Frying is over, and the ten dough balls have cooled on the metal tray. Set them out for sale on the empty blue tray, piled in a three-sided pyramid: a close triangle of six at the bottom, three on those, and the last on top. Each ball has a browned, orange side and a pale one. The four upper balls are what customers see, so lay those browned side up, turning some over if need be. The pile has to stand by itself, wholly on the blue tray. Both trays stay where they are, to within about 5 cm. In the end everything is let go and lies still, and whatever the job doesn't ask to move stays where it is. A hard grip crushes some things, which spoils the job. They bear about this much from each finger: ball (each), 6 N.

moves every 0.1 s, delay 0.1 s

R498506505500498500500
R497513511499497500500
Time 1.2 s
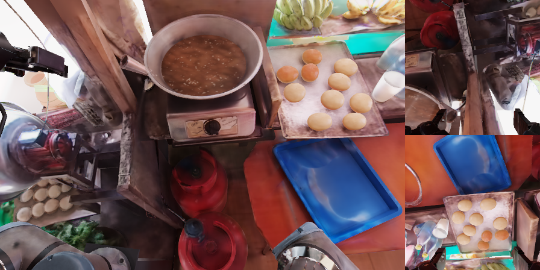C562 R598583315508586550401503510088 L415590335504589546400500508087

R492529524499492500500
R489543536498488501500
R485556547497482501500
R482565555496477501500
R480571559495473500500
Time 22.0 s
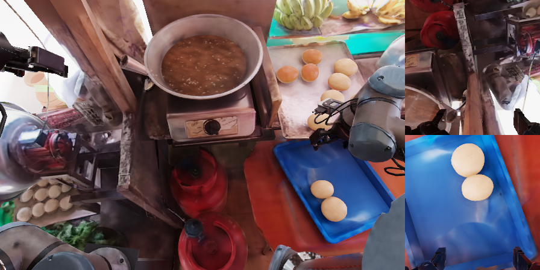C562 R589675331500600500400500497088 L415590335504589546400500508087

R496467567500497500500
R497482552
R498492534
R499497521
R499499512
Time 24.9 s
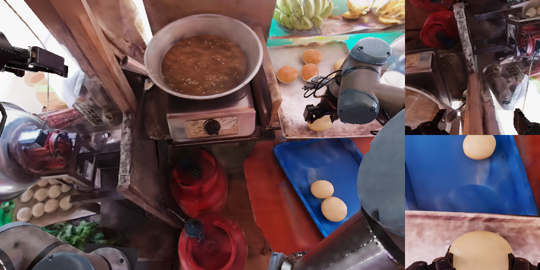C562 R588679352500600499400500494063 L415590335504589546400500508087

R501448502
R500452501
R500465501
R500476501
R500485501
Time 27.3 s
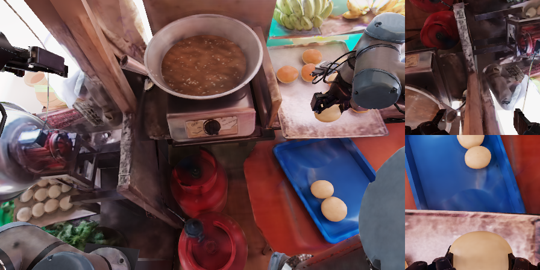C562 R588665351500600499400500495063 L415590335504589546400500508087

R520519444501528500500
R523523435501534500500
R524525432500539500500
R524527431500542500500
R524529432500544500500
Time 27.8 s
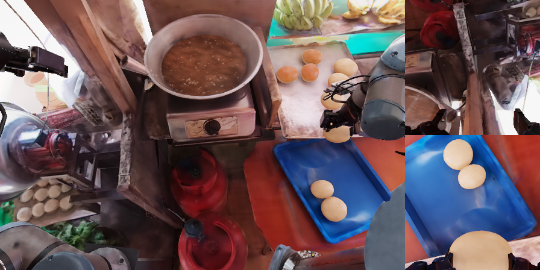C562 R594671334500600500403500524063 L415590335504589546400500508087

R523531433500545499500
R523535435500545499500
R522538436500545499500
R521546439500544499500
R520552443501543499500
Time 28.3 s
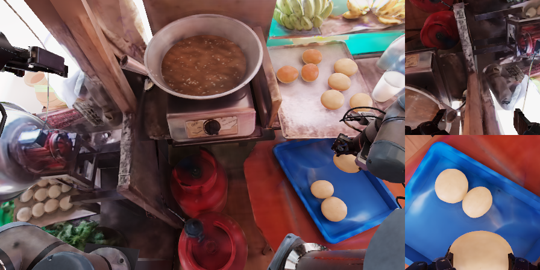C562 R601681314500600499424500565063 L415590335504589546400500508087

R516558453501538500500
R513561462501534500500
R508557474500525500500
R505552484500517500500
R502542491500510500500
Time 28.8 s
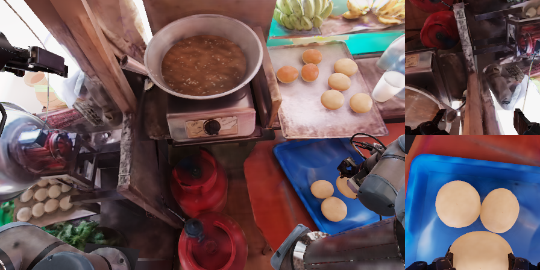C562 R606698300500600500454500589063 L415590335504589546400500508087

R501534496500506500500
R501523498500503500500
R501514499
R501508500500501500521
R500503500500500500521
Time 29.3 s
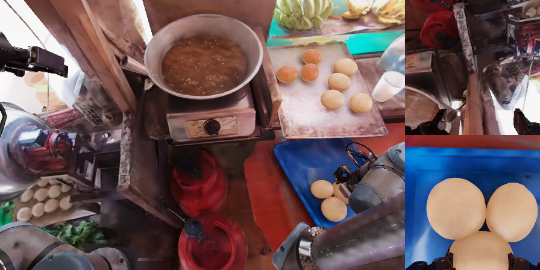C562 R607707299500600500460500592063 L415590335504589546400500508087

R500501500500500500521
R500500500500500499521
R500500501500500499513
hold
hold
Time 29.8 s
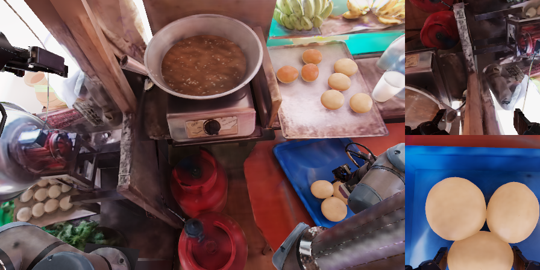C562 R607708299500600500460500592084 L415590335504589546400500508087

hold
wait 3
R501489500
R501479500
R502456508501498500500
R503436517501495500500
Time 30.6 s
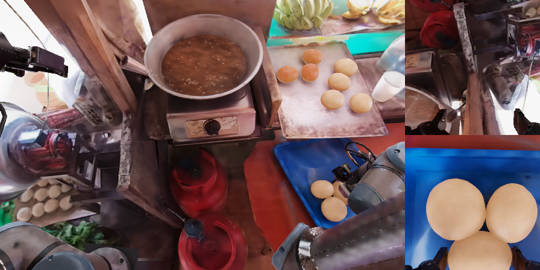C562 R606706299500600499460501592084 L415590335504589546400500508087

R504424538501491500500
R505417556500487500500
R506422575500484500500
R506429588500482500500
R507440598500480500500
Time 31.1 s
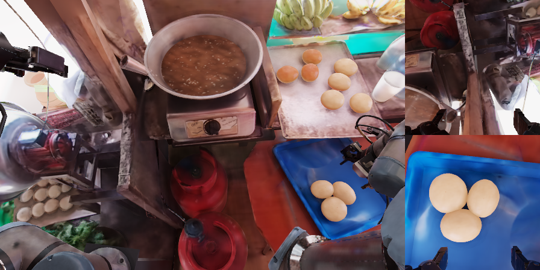C562 R608686311500600500451500587084 L415590335504589546400500508087

R507451605500479500500
R508460610500479500500
R508467613500478500500
R509473615500478500500
R509477616500478500500
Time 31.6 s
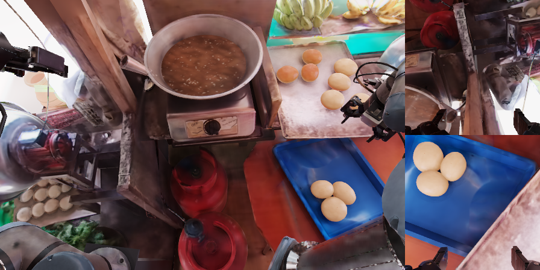C562 R611671343500600500434500575084 L415590335504589546400500508087

R509481616500479500500
R509484616500480500500
R508489606500483500500
R507494597500486500500
R506501576500489500500
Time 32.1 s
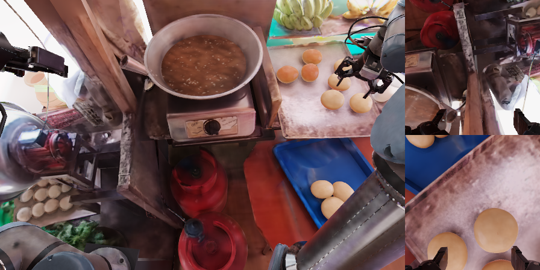C562 R614665377500600500419500559084 L415590335504589546400500508087

R504507557500492500500
R503508537500495500500
R502506521
R501504511
R501502505
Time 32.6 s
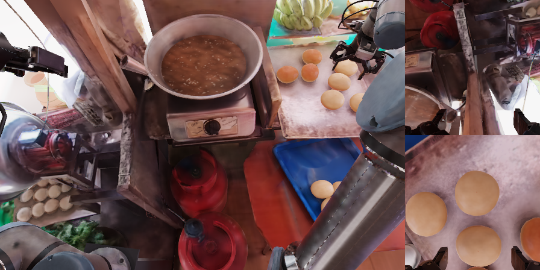C562 R615666393500600500415500552084 L415590335504589546400500508087

R500501503
hold
hold
hold
hold
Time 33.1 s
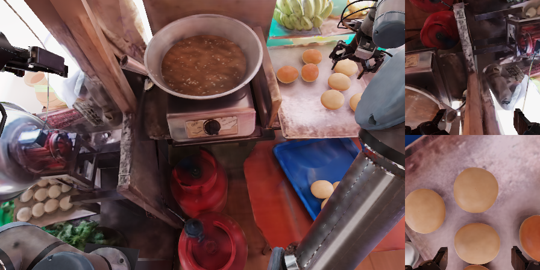C562 R615667395500600500415501552084 L415590335504589546400500508087

hold
R501505499500495501500
R501511500500490501500
R501519500500482500500
R502525500500476500500
R501530500500478500500
R501533500500482500500
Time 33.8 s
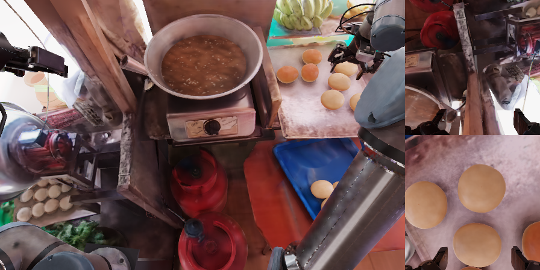C562 R615670395500600500409500541084 L415590335504589546400500508087

R501532499500488500500
R501531499500493500500
R501524499500496500478
R501517499500498500478
R500510499500499500478
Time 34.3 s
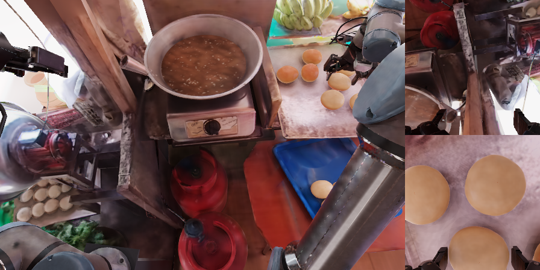C562 R615679395500600500404500528084 L415590335504589546400500508087

R500506499
R500504499500500500486
R500503499
R500493499
R500482499
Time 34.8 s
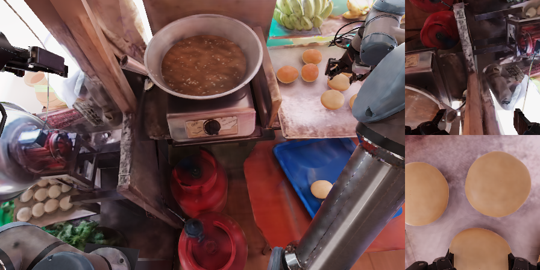C562 R615681395500600500404500528062 L415590335504589546400500508087

R500466499
R501449500
R501447502
R501450502
R501463501
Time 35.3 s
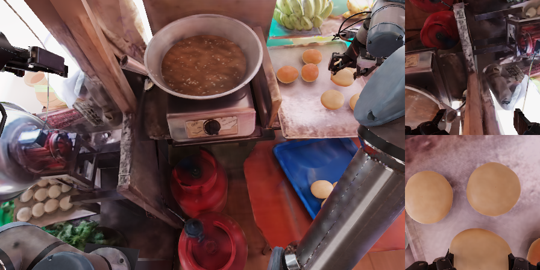C562 R615673394500600500404500528062 L415590335504589546400500508087

R501474501
R501483501
R501489501
R500492501
R500493501
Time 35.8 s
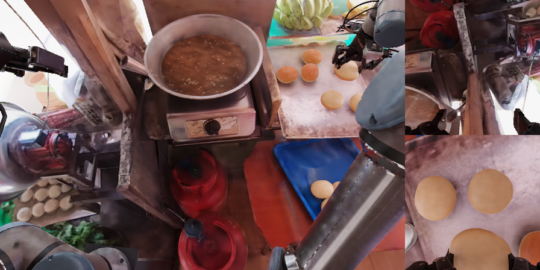C562 R616666394500600500404500528062 L415590335504589546400500508087

R500494501
R500496501
R500498501
hold
hold
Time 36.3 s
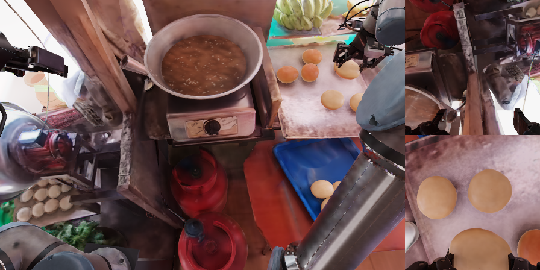C562 R616664395500600500404500528062 L415590335504589546400500508087

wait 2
R498501490
R496501481499499500500
R491500457499497500500
R488499435499495500500
R484499414500493500500
R482500399500491500500
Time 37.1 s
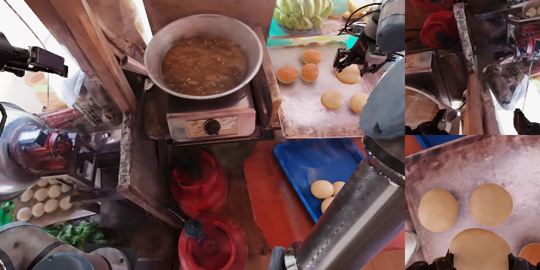C562 R614664386500600500403500526062 L415590335504589546400500508087

R480503390500489500500
R478506385500488500500
R478513383500487500500
R477519383500487500500
R478532387500486500500
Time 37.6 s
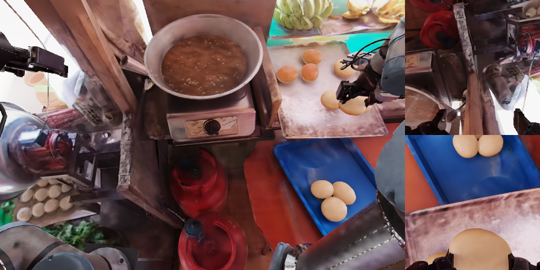C562 R608665354500600500401500515062 L415590335504589546400500508087

R479544391500486500500
R481563405500487500500
R483579417500488500500
R487588438500489500500
R490592455500491500500
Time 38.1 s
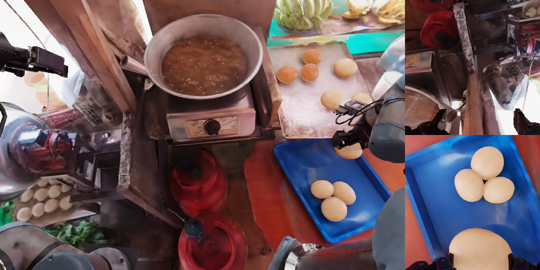C562 R602679324500600500400500501062 L415590335504589546400500508087

R493583471499493500500
R495572482499495500500
R497556489499497501500
R498543493
R499528495
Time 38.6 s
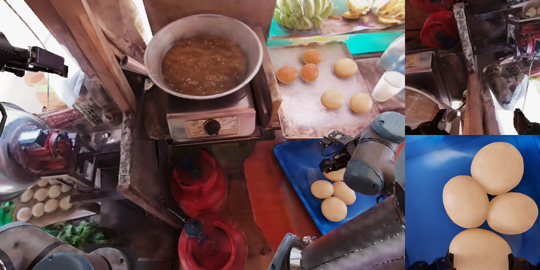C562 R601703316501600500400501494062 L415590335504589546400500508087

R499518497
R499510498500500500521
R499505498500500500521
R499503498500500500521
R499502498500500500521
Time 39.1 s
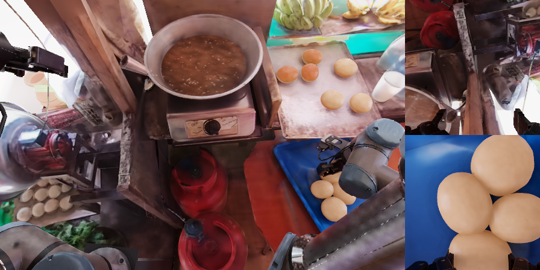C562 R601708315500600500400500494066 L415590335504589546400500508087

R499502498500500500512
hold
hold
hold
hold
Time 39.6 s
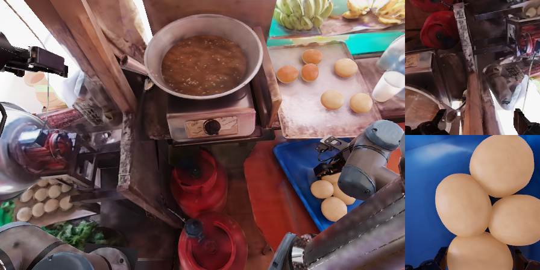C562 R600708315500600500400500494082 L415590335504589546400500508087

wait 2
R500490501
R500481501
R502461504500495500500
R504444508500491500500
R508432517500483500506
R512425526500476500506
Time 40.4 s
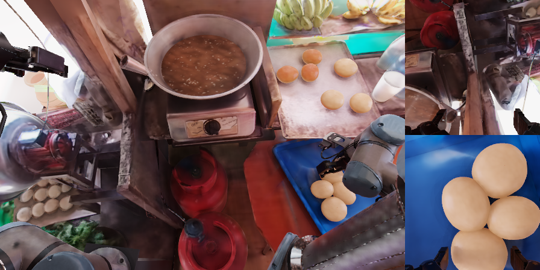C562 R601701315500600500400500491082 L415590335504589546400500508087

R518426537500470500506
R522429545500466500506
R526438553500463500500
R528445559500462500500
R531454564500461500500
